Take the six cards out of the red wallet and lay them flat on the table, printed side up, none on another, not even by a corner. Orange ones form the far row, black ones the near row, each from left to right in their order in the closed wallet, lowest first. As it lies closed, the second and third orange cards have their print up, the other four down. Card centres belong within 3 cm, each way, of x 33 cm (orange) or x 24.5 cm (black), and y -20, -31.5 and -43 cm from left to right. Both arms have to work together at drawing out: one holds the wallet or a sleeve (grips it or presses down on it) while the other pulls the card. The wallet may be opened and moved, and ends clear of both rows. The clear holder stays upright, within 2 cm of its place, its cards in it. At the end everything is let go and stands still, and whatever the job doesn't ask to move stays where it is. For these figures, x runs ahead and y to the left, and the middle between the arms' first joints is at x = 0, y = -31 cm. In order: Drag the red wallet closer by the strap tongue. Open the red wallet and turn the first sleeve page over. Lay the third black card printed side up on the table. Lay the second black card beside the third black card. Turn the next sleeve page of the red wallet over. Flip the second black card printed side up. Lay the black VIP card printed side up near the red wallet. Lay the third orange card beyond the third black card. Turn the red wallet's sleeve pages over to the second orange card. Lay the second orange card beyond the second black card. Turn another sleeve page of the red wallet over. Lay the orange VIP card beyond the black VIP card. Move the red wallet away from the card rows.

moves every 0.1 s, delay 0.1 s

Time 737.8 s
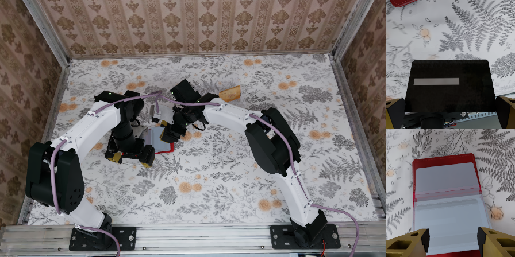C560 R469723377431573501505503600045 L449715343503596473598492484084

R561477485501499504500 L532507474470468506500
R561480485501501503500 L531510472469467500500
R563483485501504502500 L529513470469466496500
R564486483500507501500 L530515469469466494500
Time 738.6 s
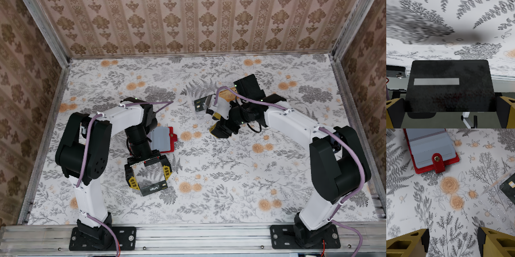C560 R513710375434572520529500596045 L463724329525569432593502537084

R569499481495516496500 L507505500499494497500
R568501478493518495500 L504504500499496498500
R568502474490521494500 L503505499499496499500
R567503473489524493500 L502504499499497499500
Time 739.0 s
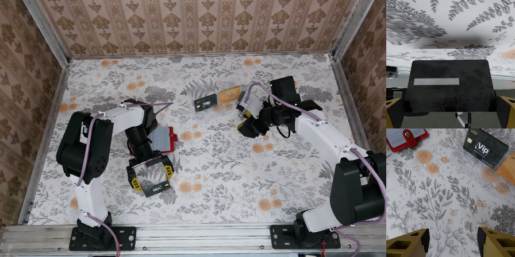C560 R537705374443575535551499586045 L465724329528568432592501540084

R567505472487526493500 L502504499499497499500
R567507470485528493500 L502504499499497499500
R567507470484529494500 L502504499499497499500
R567507470484529494500 L502504499499497499500
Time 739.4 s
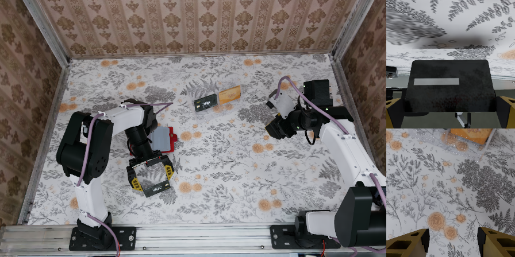C560 R561702370462580546575498566045 L465724329529568433592501540084

R543507476487519497500 L502504499499497499500
R518505483492508499500 L502504499499497499500
R500502489496501501500 L502504499
R495500493498498501500 L501503499
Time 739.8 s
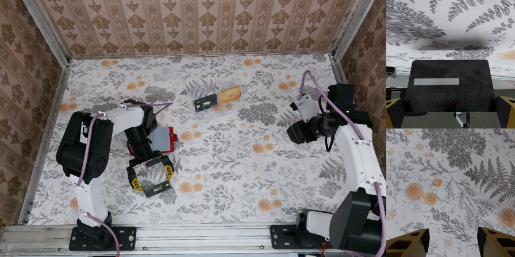C560 R576704365476587544588500547045 L465725329530568433591501541084

R494499494 L501502500
R494499495
R494499495
R494499495499498502500
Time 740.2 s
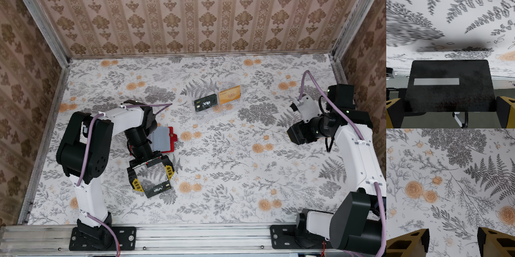C560 R577704365477587543588500547045 L465725329531568433591501542084

R494499495499498502500
R494499495499498502500
R494499496499498502500
R494499496499498502500
R494499496
R494498497
R494498497
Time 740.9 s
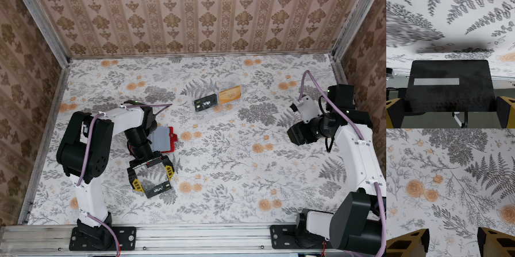C560 R576704364477588542588501547045 L465725329531567433591501543084

R494498497
R494498498
R494498498
R494498498
R494498498500497502500
R494498498500497502500
R495498498
R495498499
R495498499
R495497499 L500500500500500500509
R495497499
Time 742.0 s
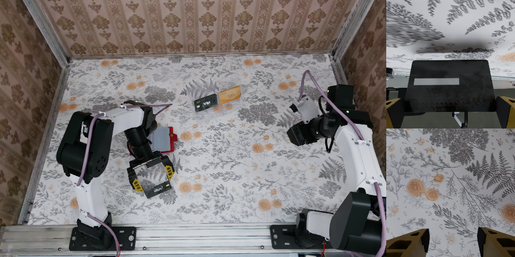C560 R576704364477588542588501547045 L465725329531567433590501543084

R495498499
R495498499
R495498499
R495498499
R495498499 L500501500
R495498499 L499504501
R495498499 L499507502
R495498499 L497509507
R496499500 L495510511502501500500
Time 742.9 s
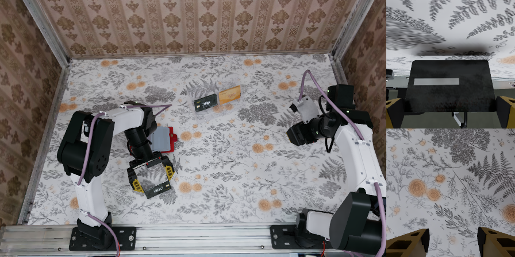C560 R576704364476588541588502547045 L465727329531567432590502543084

R497499500 L493511516507501502500
R497499500 L491515521513503504500
R498499500 L490520525523504509500
R498499500 L489525528531504513500
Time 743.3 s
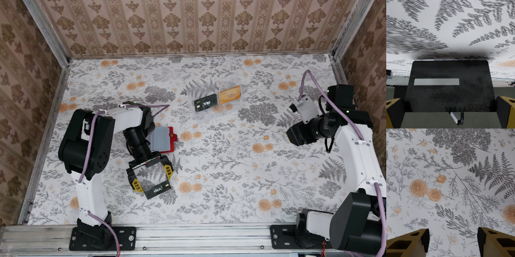C560 R576704364475588541588502548045 L465727330533565432589502546085

R498499500 L488528530541504517500
R498499500 L488530531547505521500
R498499500 L489531531549505524500
L488531532550505526500
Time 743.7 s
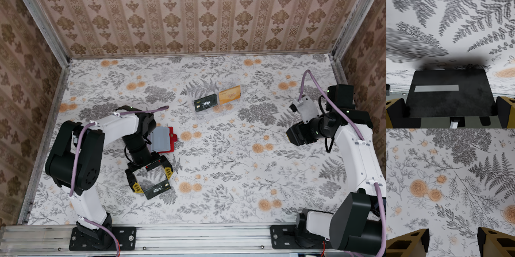C560 R575704364475587542588503548045 L464728330528582450588499547085

L487529534548504526500
L487526536547504526509
L494514545537507520500
L501500548527510515500
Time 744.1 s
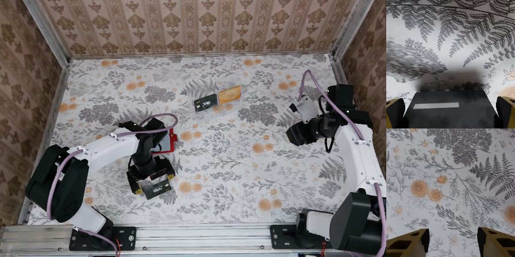C560 R575704364474587542588503548045 L463732332511598481591498542086

L528491547518511508500
L553488544515513504500
L570490535512515502500
L572493527509513502500
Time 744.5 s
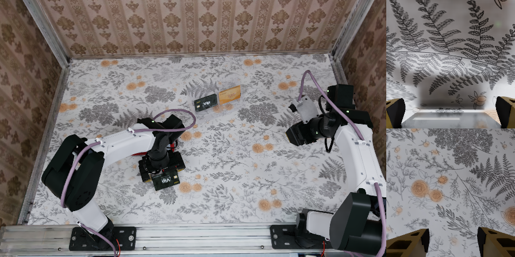C560 R575704364474587542587503549045 L473733342502600492595500531085

L570493524508511502500
L568492522507511503500
L568491521507511503500
L568492520507511503500
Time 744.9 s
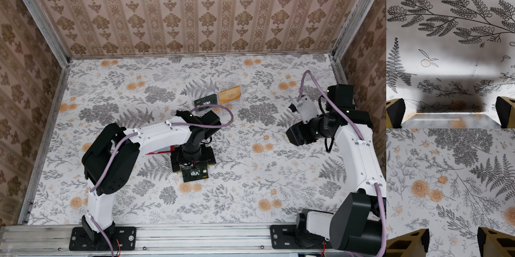C560 R575703364474587542587503549045 L498734348503600494598498518085

L567492518506511503500
L565493516505511504500
L553497513505510505500
L540501510504509505500
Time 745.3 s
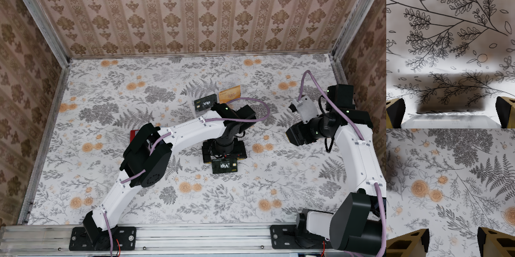C560 R575703364474587542587503549045 L524734354505600496600495508085

L517508505503507507500
L505513505504506506500
L496510502504505506500
L497505503505505504500
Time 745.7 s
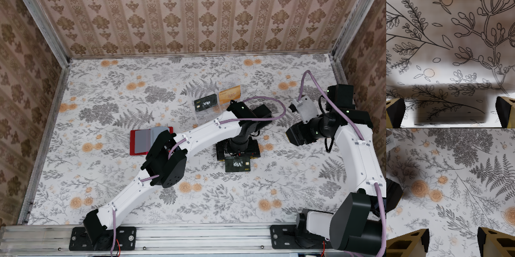C560 R575703364474587542587503549045 L532736356503600495600497505085

L498504503505505504500
L498504504505505504500
L499503504505505504500
L499502504505505503500
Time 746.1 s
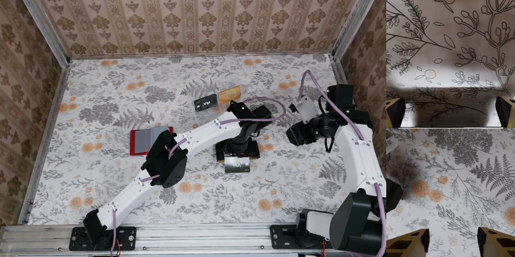C560 R575703364474587542587503549045 L531737356502600495600498505085

L500500505506504503500
L501498505506504502500
L501498505506504502500
L501498505506504502500
L501498505506504502500
L501498505506504502500
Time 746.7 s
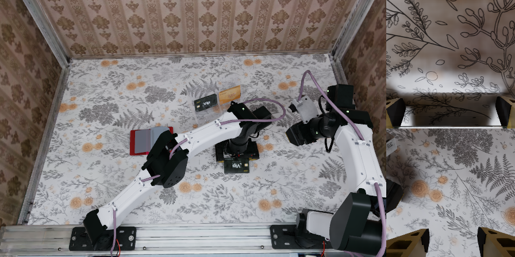C560 R575703364474587542587503549045 L531738356501600494600499505085

L501498505506504502500
L502498503504504501500
L501499502503502501500
L500499502
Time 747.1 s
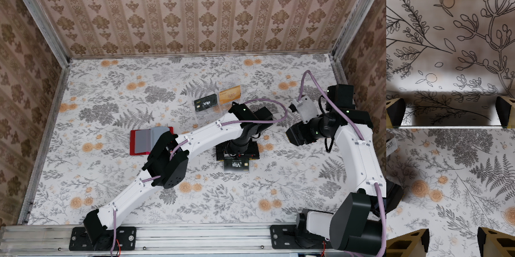C560 R575703364474587542587503549045 L531738357500600498600500502085

L500499502
hold
hold
L501499501501501500514
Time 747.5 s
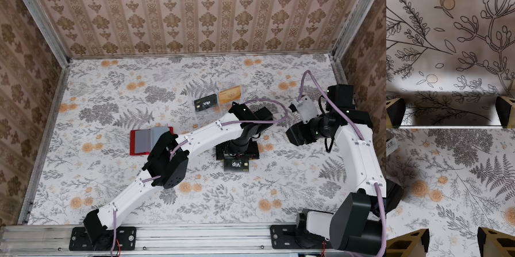C560 R575703364474587542587503549045 L531738357499600499600501502085

L501500501501501500510
L501500500500501500506
hold
hold
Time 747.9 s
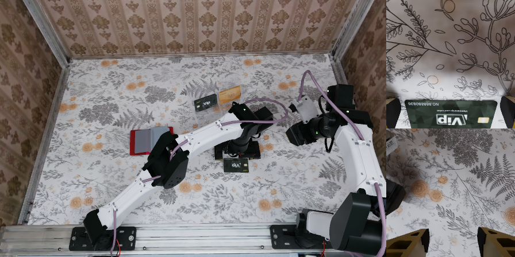C560 R575703364474587542587503549045 L531738357499600499600501502093

hold
L501497500
L501496500
L501486500
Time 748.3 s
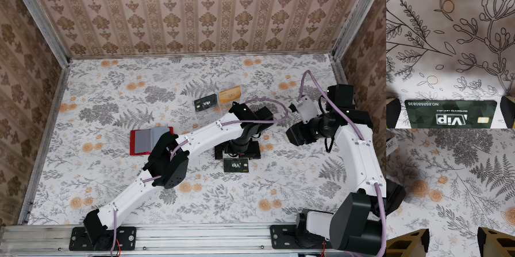C560 R575703364474587542587503549045 L531737357499600499600501501093

L500477499
R498501500 L495467499501501500500
R497501501 L487463497501502501500
R477505505502491502500 L466469499506508500500
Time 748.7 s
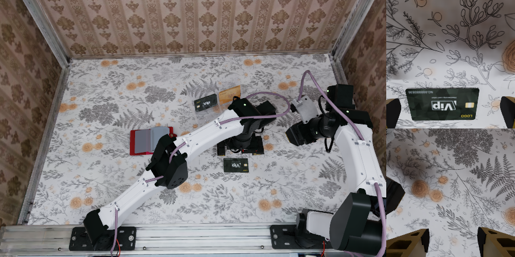C560 R575703364474587541587503549045 L533731358501600501600499501093

R479506505502492502500 L469470501507509498500
R465510510504485504500 L462460510516514490500
R453515516506479506500 L471453528525519479500
R438522520507472507500 L455459530528523479500
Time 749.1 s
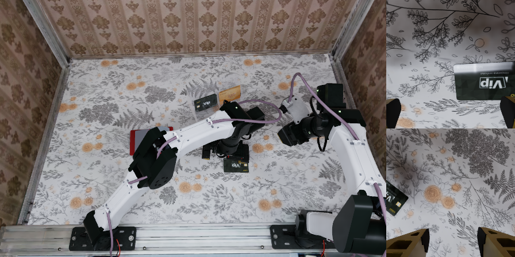C560 R566703364468586540581503559045 L517729352493600501599508489093

R430527520507468508500 L453460536530525478500
R430528521508468509500 L456462538532526478500
R430525522509468510500 L457463536532528479500
R428524522510467510500 L456463533532529480500
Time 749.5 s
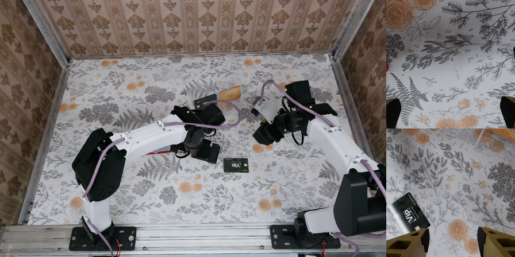C560 R544709368450581529557506582045 L495722355507598518595499467093

R427522521510471512500 L456463532533530481500
R426518522511475514500 L457463529532531481500
R426518520510479515500 L467473528527536480500
R426520519509480516500 L474482528522541479500
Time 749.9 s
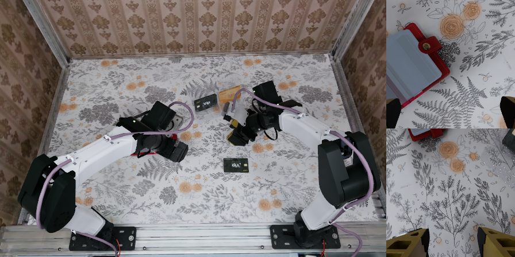C560 R522718371436575515530507595045 L472717361523591536585499447093

R426521518508481516500 L481492527519546478500
R426522517507481517500 L483496524518549478500
R429522515506482516500 L486499520517551478500
R432522513505482516500 L485499518517552477500
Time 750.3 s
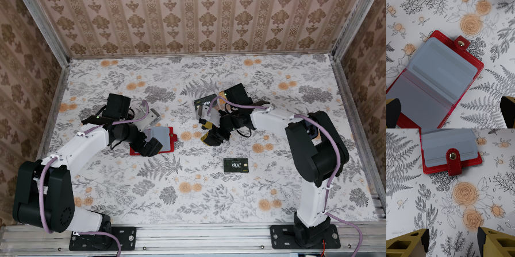C560 R499725375425566503509506599045 L458720369546583530564493423093

R448520509504488512500 L490494517518548477500
R462519505504493509500 L494493511518543477500
R475517502503497506500 L507498499514535480500
R478517504502499504500 L515503494510527481500
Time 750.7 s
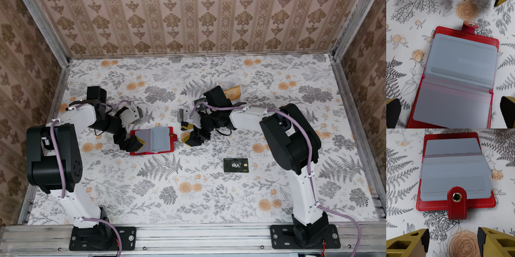C560 R484730376419559496496502600045 L449726377566574513527493404093

R480517504 L518503492508518484500
R481517504 L517502496507511486500
R483517504 L515499499506506488500
R485517505 L515498500505503489500
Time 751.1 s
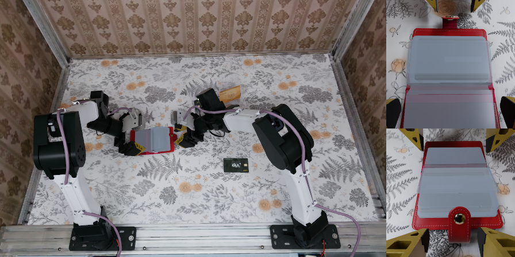C560 R478731376418557495494501600045 L451731375573568503508495400093

R490517506 L513497501504502490500
R495517506 L511495501504501490500
R498517506 L510494501504500491500
R499517506 L510492501504500491500
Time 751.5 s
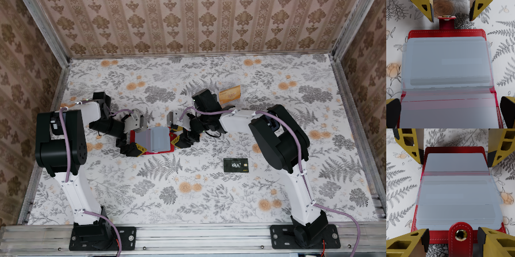C560 R475731375417556494494501600045 L452733375574567501506495400093

R499517506 L509491501504500491500
R499517506 L509492499503500491500
R499517506 L509492499503500491500
R499517506 L509492499503500491500
R499517506 L509491499503500491500
R499517506 L509492499502499491500
R499517506 L509492499502499491500
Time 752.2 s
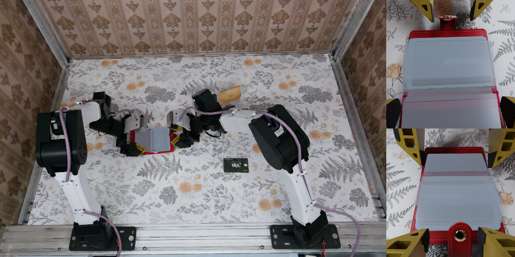C560 R475731376417556494494501600045 L452733375574567502506497400093

R500515504 L509492499502499491500
R500508503 L509492499502499491500
R500502502 L509491499502499491500
L508491500502499492500
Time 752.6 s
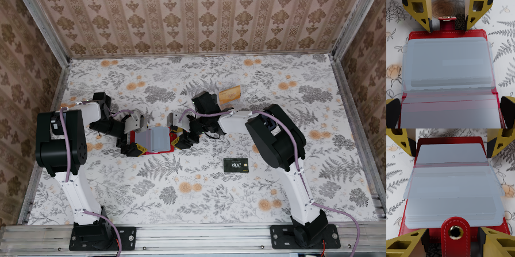C560 R474735377418557496496501600045 L453733375575566502506497400093

L507491502502500493500
L505491502502500494500
L505492501502500495500
L505492502502499495500
